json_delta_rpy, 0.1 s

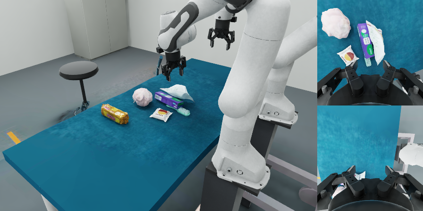R 320 -250 305, -2 -1 -100, -100 0 2, 85. L 428 27 198, -4 -16 -99, -33 -93 16, 72. Camera -198 980 712, 52 -68 -52, -79 -61 0

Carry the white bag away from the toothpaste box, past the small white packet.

{"left": {"position": {"x": 2.6, "y": -5.7, "z": -3.1}, "rotation": {"roll": -0.3, "pitch": 0.1, "yaw": 1.8}, "grip": 0.85}}
